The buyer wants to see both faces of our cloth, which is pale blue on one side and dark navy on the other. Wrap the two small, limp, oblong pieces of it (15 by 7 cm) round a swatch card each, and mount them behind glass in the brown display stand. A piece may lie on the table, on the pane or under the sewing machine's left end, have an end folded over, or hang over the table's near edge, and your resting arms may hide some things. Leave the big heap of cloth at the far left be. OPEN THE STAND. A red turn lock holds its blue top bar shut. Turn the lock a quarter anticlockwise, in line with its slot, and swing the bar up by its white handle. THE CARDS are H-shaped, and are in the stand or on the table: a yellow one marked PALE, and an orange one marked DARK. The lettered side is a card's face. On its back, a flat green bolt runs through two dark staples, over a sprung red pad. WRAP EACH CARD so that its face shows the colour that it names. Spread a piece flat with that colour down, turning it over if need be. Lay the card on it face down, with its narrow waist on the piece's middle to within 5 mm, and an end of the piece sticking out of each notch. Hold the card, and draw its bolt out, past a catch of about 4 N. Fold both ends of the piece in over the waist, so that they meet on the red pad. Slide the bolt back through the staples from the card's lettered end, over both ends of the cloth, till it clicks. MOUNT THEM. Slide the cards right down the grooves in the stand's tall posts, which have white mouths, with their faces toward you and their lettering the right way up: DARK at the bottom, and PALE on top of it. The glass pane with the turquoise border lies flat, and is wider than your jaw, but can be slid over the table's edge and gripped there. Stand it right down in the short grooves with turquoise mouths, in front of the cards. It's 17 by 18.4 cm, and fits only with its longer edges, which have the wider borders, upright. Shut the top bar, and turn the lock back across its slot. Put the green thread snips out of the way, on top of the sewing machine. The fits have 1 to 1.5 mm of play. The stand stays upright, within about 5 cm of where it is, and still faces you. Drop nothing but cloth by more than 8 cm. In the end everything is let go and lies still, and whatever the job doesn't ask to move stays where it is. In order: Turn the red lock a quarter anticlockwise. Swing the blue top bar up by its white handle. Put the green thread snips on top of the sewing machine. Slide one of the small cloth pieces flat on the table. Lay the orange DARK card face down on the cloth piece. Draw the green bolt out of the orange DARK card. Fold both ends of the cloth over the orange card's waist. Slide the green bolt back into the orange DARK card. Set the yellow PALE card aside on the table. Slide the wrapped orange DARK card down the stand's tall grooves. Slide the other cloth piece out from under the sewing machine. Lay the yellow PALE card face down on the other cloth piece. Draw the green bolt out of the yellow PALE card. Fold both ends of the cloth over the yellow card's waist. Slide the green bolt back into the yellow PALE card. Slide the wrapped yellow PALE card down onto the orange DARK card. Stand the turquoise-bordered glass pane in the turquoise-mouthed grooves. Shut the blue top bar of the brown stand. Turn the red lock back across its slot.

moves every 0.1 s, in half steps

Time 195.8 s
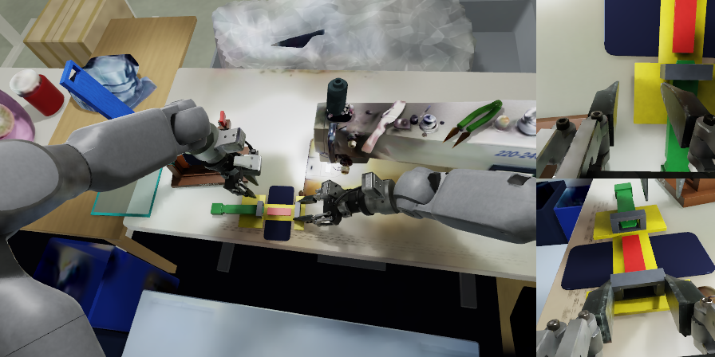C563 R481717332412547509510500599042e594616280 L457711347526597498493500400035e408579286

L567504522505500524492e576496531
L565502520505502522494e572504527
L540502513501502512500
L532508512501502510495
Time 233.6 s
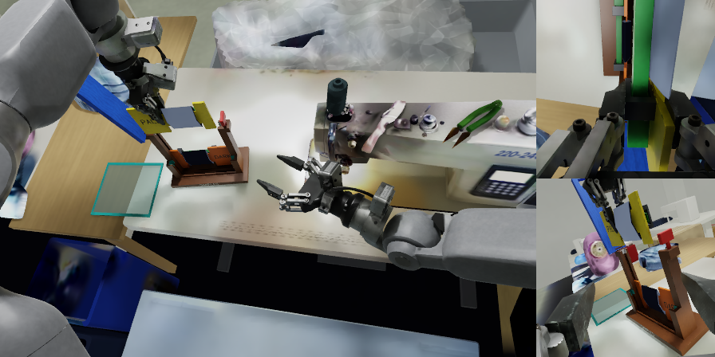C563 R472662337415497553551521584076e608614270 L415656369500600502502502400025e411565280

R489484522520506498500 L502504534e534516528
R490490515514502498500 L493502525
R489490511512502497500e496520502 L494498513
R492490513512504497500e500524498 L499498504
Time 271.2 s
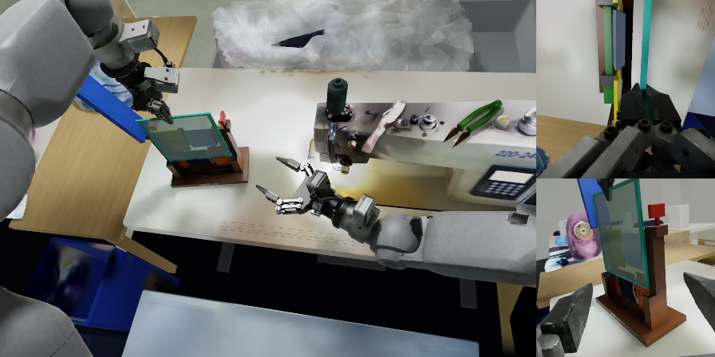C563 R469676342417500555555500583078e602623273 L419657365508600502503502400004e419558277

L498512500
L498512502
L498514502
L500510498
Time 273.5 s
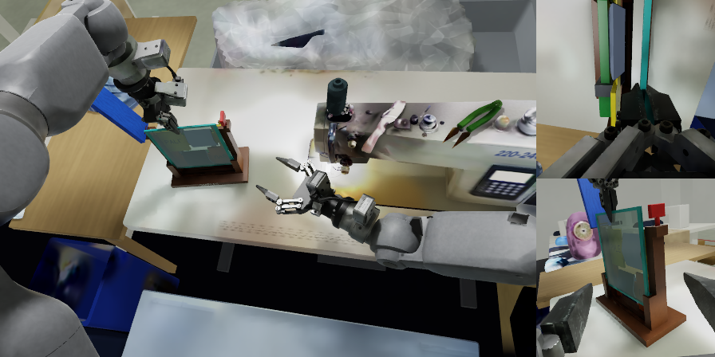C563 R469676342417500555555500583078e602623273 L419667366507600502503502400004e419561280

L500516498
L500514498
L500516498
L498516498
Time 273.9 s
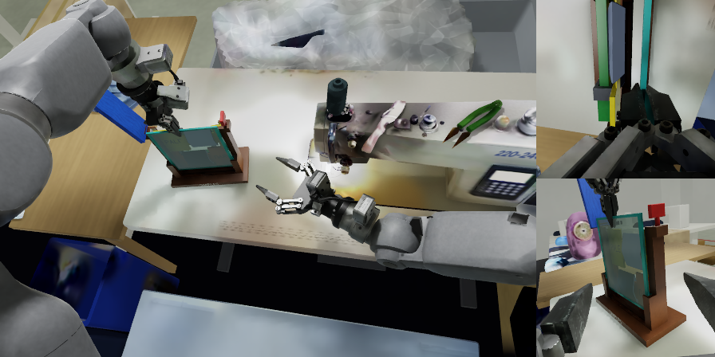C563 R469676342417500555555500583078e602623273 L419669366507600502503502400004e418562280

L498514498
L500514498
L500516498
L500516498
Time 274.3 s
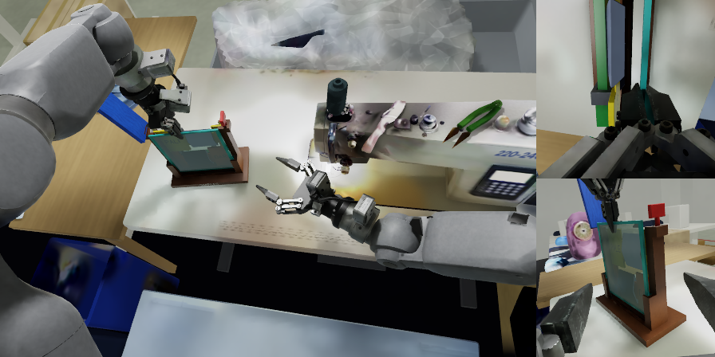C563 R469676342417500555555500583078e602623273 L419672366507600502503502400004e418563281

L500514498e488508501
L500516498e488508501
L502516500
L500516500
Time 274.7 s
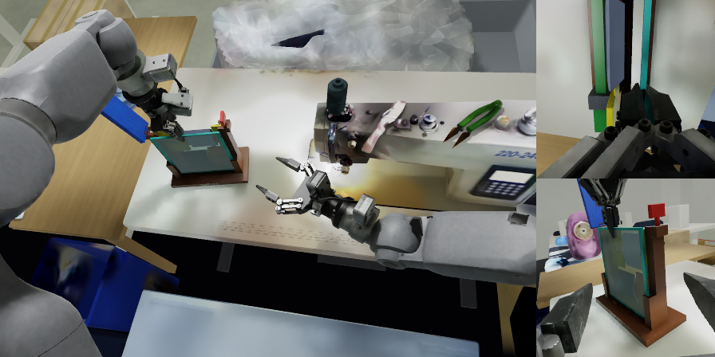C563 R469676342417500555555500583078e602623273 L419675366507600502503502400004e417564281

L500514498
L500512498
L502508498
L500504500
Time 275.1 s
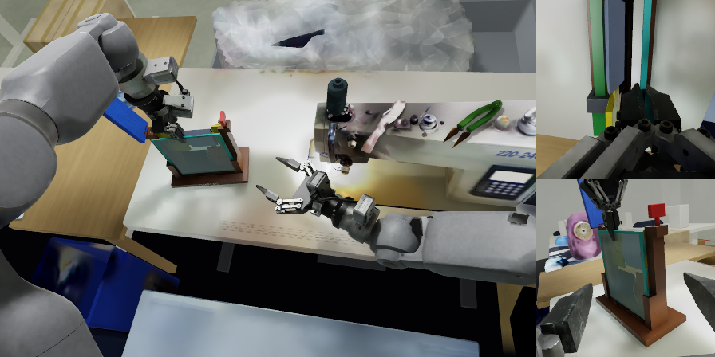C563 R469676342417500555555500583078e603623273 L419676366507600502503502400004e417564282

L500504498
L500504498
L500504498
L500504498
L500504498
L500504498
hold
R526504485495500493500 L500504500500500502514
R551506470490500485500 L500504500500500502505
R566504462488500483500
R541498473493500491500
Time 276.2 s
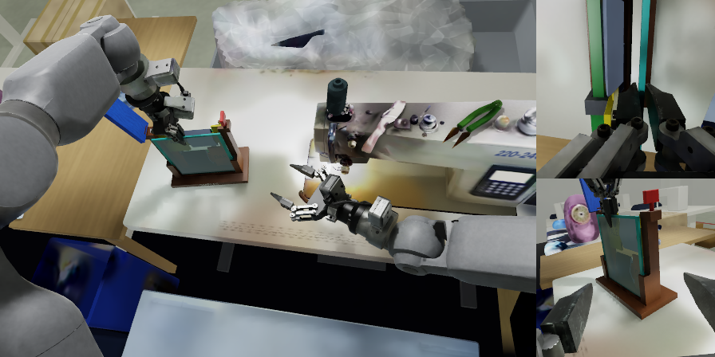C563 R478677337417511555555500583078e610617267 L419677365507600502503502400008e417565282

R541500473493500491500 L500496502500500500505
R552506463490500485500 L500496502500500500506
R568506459490502483500 L500496504500500500505
R541500473495502491500 L500498502
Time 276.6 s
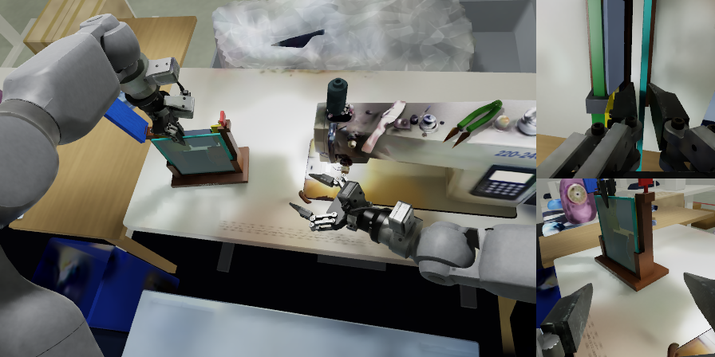C563 R487679331419521554555500583078e617611259 L418677366506600502503501400013e417565282

R541500473493500491500 L500476502
R552504465490500487500 L500452500
R566502464490502485500 L500432504
R539500475493500491500 L501452506
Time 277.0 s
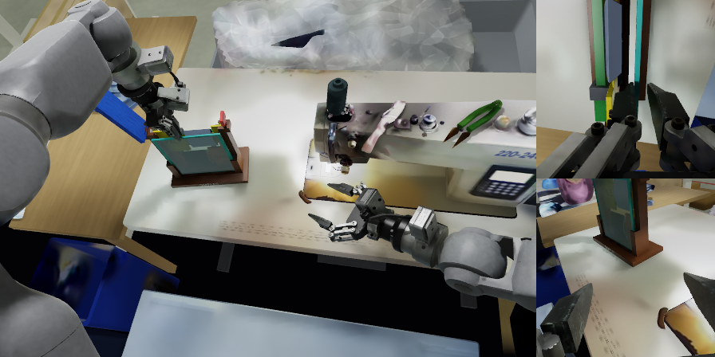C563 R497680324421532553556500583078e625606248 L418669365506600501503501400013e417561280

R541500475493500491500 L500468482
R552504465490500485500 L500474454
R566504462490502483500 L499468442e471452443
R539496475495502493500 L499480460e477470463
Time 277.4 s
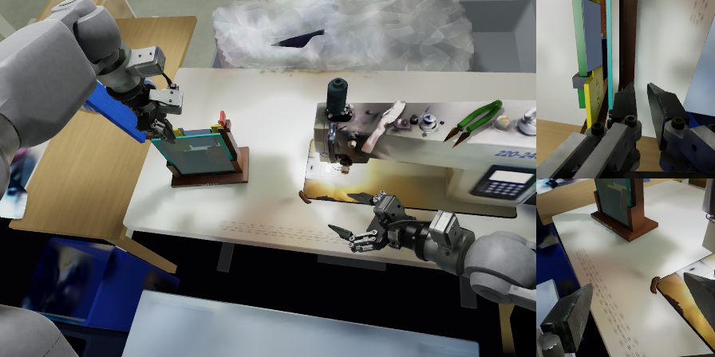C563 R507682318425543551556500583078e630603236 L418663358506600502503502400013e414555272

R539498477495502493500 L500480470506500499500
R552504465490500487500 L496476468510500501500
R564502462490502483500 L489468459510500501500
R539496477495502491500 L492480471
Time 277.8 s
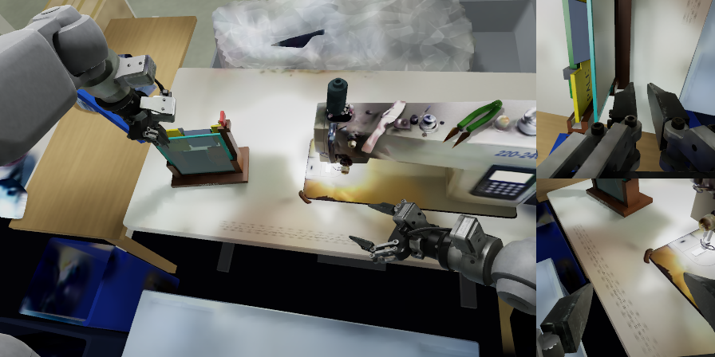C563 R518683312430553548557500582078e634603222 L417658352506600508503508400013e411548263

R537496477495500493500 L488476487512500501500
R552504467490500487500 L480468498520500502500
R564502464490502485500 L475458497522500501500
R538496479495502493500 L485476496514500500500
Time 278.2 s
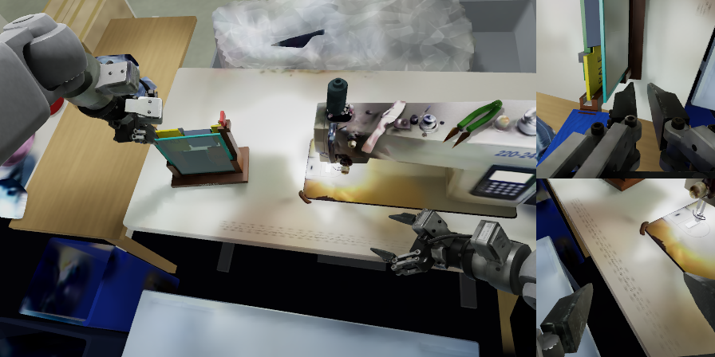C563 R528684305435562544556500583078e636607209 L413652352505598520503520402013e407543253

R511494495 L480468498520500502495
L468452502531498502495
L462436501536498502495
L464438498536500502500e450494403
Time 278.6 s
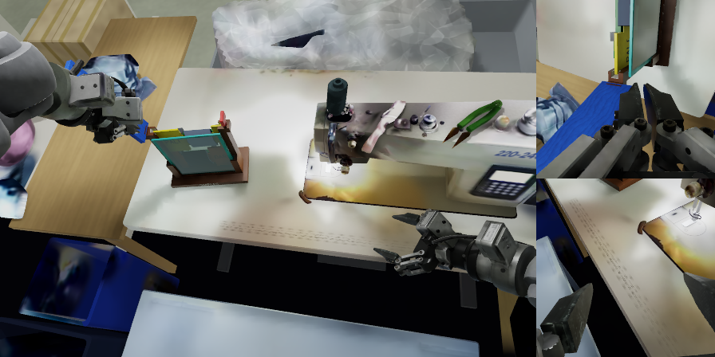C563 R528684305435562545557500582078e636608207 L407643354503592539503539408007e402540241

L463442496534500502500e448504408
L466442498534498502500
L454452500527498503495
L442462501518500502495
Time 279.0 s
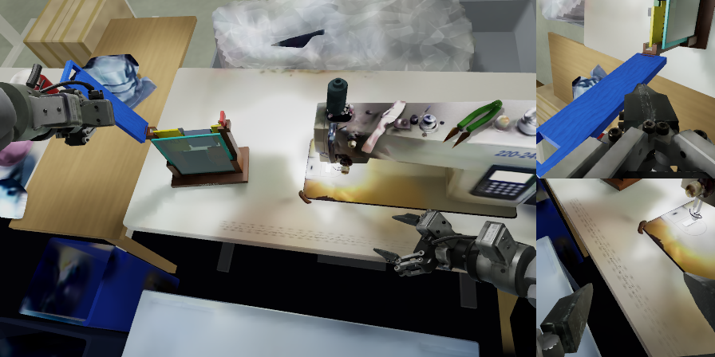C563 R528684305435562545557500582078e636608207 L397631354500580560502560420001e394541224

L454478504512500499500
L448484506506500499500e472520485
L437484510
L427484511
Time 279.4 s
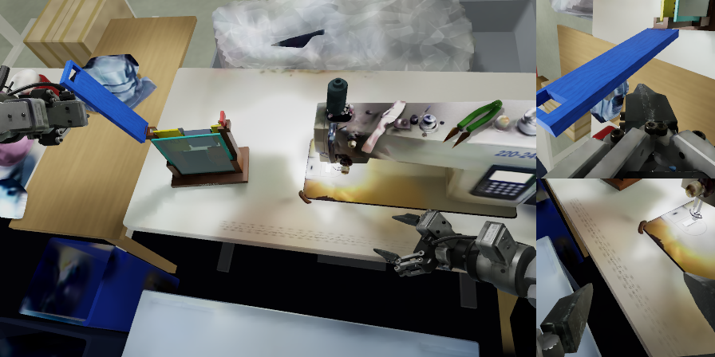C563 R528684305435562545557500582078e636608207 L387628356501578563501563422000e389544221

L453488508
L470492520
L482494530
L480494533
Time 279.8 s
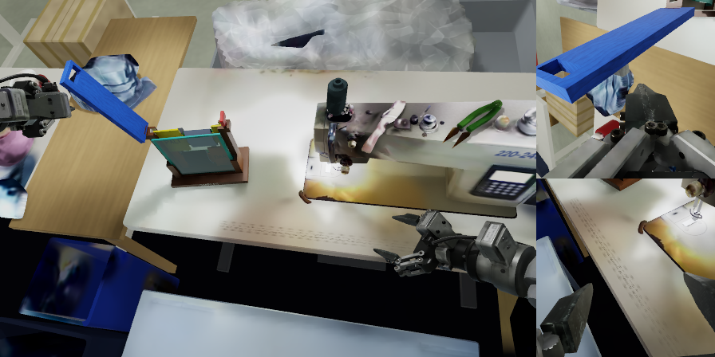C563 R528684305435562545557500582078e636608207 L381627360500578563502563422000e388546224

L491496527
L499498524
L503500522e494508517
L502498518e494508515
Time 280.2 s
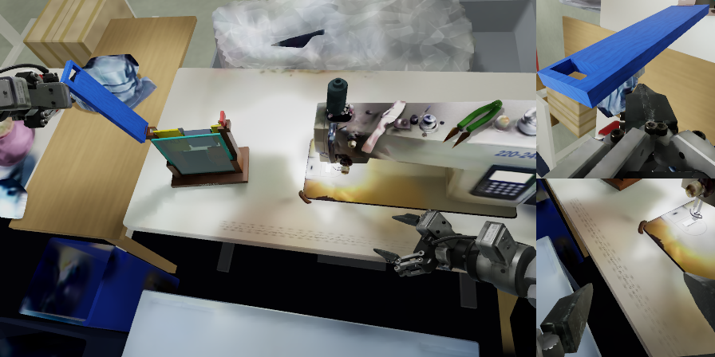C563 R528684305435562545557500582078e636608207 L380626364500578563502563422000e388547229

L502498518
L502498516
L502500516
L502498514
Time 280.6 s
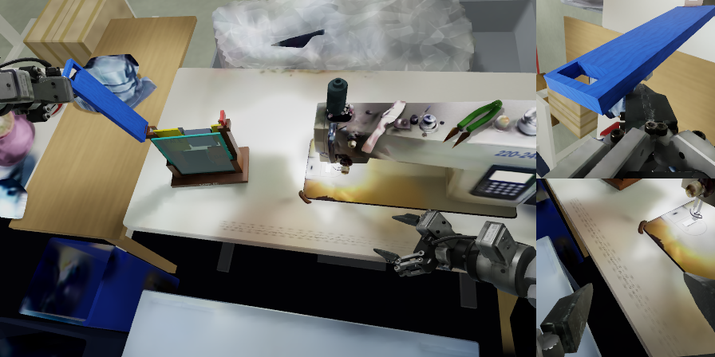C563 R528684305435562545557500582078e636608207 L381626367500578563502563422000e388547231

L501498508
L502498504
hold
hold
L532494502
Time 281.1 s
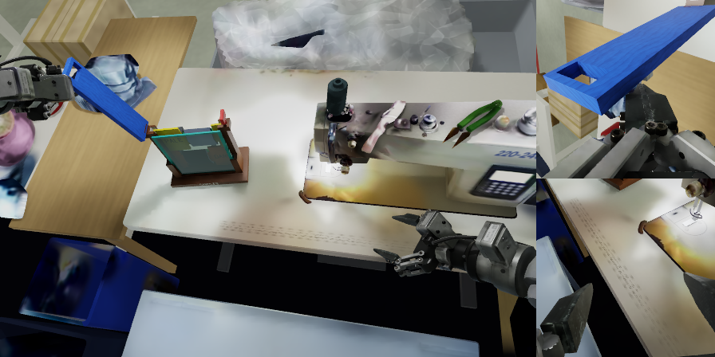C563 R528684305435562545557500582078e636608207 L381626367500578563503563422000e388547232

L561488501
L568488500
L568494500
L572496499
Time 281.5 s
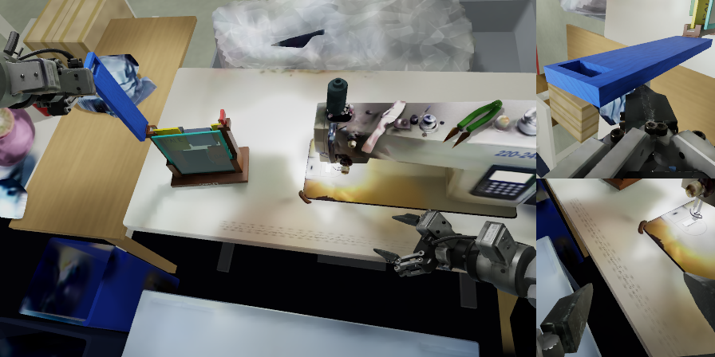C563 R528684305435562545557500582078e636608207 L393625367500578563503563422000e392544232

L568496500e508494501
L566506500e505498505
L572516497
L566518496
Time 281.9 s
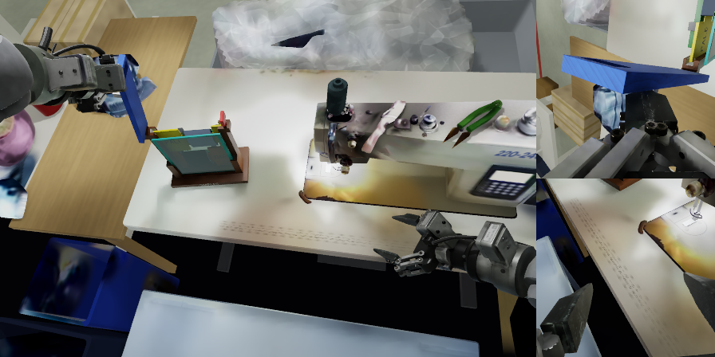C563 R528684305435562545557500582078e636608207 L406625368500577563503563423000e394543234

L564524496
L566532498
L562532496
L556538495
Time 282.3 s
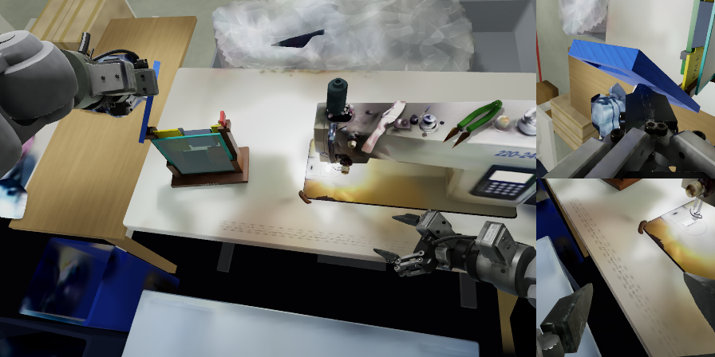C563 R528684305435562545557500582078e636608207 L418630368500577564503564423000e398542237

L558546495
L554546493e501508526
L548552494e497512529
L548558496
